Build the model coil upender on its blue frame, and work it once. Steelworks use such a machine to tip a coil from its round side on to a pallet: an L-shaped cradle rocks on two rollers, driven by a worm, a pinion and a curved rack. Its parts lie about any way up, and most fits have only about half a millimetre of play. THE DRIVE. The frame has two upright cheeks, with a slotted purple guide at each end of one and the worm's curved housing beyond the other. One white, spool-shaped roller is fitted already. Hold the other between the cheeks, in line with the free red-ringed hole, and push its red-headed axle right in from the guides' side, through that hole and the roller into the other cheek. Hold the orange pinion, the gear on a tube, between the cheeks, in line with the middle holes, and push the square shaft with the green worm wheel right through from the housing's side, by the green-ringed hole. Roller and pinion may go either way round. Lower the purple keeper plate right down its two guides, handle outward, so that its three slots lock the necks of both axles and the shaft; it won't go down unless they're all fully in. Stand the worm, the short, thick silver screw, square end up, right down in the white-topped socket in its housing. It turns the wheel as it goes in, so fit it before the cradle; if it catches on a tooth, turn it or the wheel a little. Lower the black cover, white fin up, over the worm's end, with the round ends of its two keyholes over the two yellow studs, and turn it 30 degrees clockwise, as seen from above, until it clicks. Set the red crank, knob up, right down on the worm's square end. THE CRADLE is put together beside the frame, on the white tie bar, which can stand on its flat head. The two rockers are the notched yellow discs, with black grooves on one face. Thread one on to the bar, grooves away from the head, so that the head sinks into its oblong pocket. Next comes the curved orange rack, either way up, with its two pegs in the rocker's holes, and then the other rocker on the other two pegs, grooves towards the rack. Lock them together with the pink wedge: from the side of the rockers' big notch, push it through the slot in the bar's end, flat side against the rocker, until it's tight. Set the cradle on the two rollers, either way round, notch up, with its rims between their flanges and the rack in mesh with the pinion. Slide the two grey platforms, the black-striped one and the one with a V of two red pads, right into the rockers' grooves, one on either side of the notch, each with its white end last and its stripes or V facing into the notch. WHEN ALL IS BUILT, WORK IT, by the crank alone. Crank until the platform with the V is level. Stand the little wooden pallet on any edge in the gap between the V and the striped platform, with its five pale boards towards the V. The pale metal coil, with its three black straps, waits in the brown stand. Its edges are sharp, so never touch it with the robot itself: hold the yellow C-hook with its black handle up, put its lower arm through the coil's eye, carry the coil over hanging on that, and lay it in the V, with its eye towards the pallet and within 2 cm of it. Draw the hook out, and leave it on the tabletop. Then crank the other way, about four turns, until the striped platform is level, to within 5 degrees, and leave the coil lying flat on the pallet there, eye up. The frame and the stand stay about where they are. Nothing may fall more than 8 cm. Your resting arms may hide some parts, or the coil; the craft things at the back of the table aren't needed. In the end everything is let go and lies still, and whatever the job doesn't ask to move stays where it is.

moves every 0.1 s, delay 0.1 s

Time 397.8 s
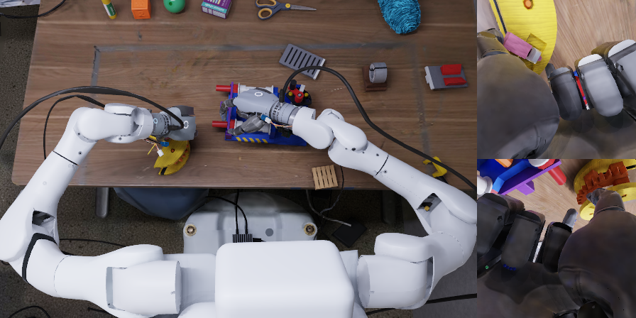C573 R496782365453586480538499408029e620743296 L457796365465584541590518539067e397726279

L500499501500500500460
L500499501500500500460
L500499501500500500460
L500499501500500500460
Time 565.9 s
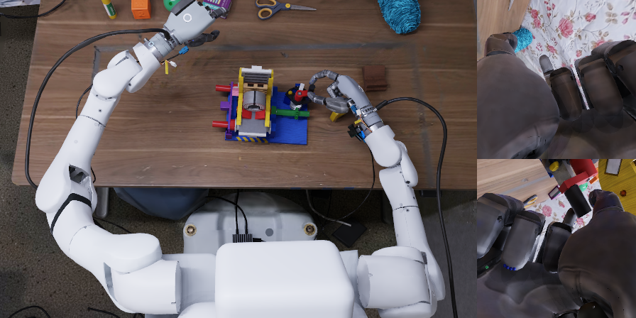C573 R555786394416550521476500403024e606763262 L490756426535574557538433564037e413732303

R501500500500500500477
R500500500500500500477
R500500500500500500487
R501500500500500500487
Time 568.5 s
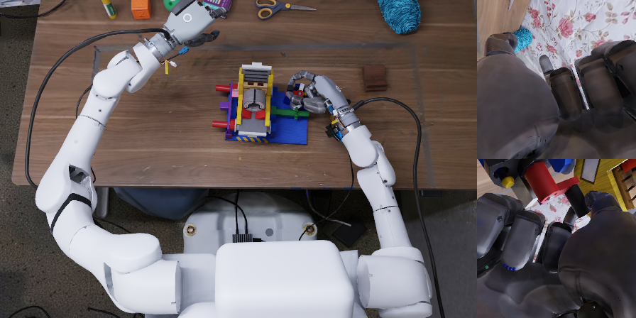C573 R540786395415549520477500403016e600766262 L490756426535574557538433564037e413732303

R515500516
R520501511
R523501508
R524501502
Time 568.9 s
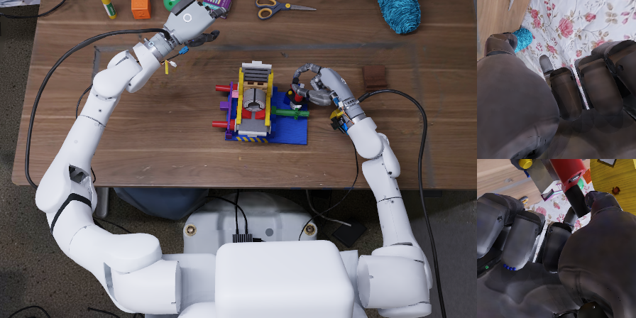C573 R544786400415549520477500403016e601765267 L490756426535574557538433564037e413732303

R522501497
R518501490
R516501486
R511501483
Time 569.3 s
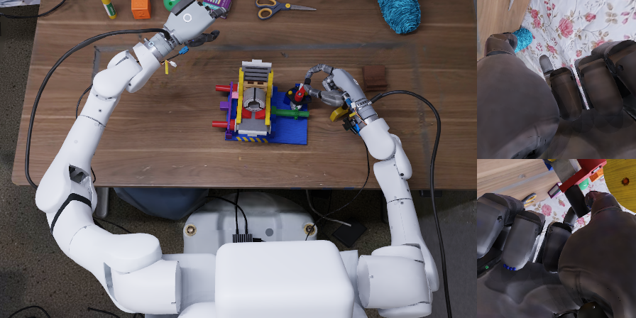C573 R552786399416549521476500403016e604764266 L490756426535574557538433564037e413732303

R506501481
R500501479
R496501479
R490501482
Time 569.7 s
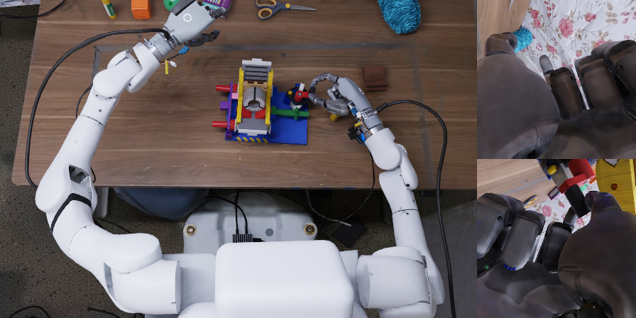C573 R555786391416549521476500403016e605763259 L490756426535574557538433564037e413732303

R487501484
R483501488
R480501492
R477501497
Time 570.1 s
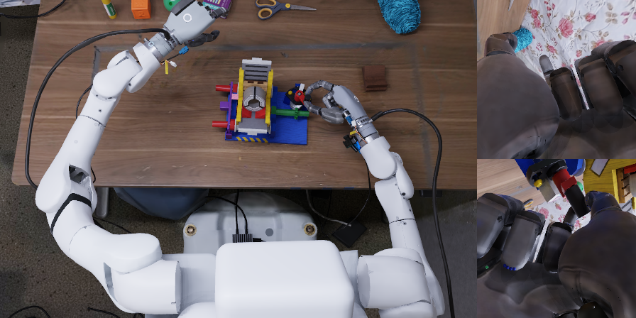C573 R550786386416550521476501403016e604764254 L490756426535574557538433564037e413732303

R477501501
R480501508
R483501512
R488501517
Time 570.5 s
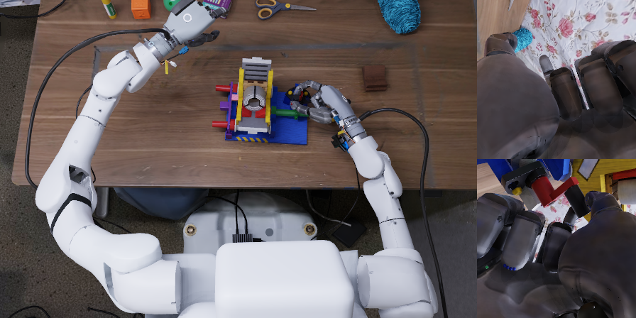C573 R543786387416550521477501403016e602765254 L490756426535574557538433564037e413732303

R492501519
R499501521
R504500521e503499521
R510500520
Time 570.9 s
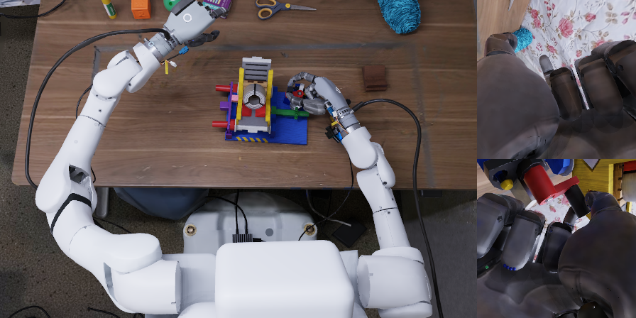C573 R539786394415549520477500403016e599766261 L490756426535574557538433564037e413732303

R514501518
R518501514
R521501510
R524501504
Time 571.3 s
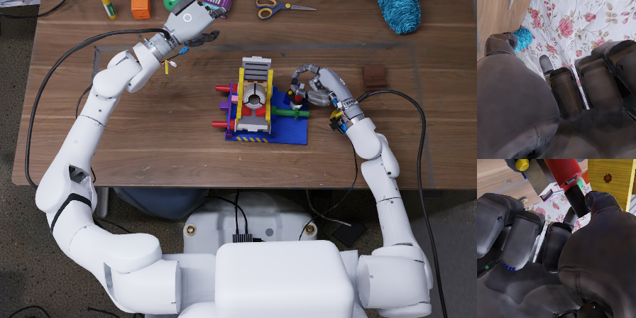C573 R542786399415549520477500403016e601765267 L490756426535574557538433564037e413732303

R524501499
R520501493
R517501488
R512501484
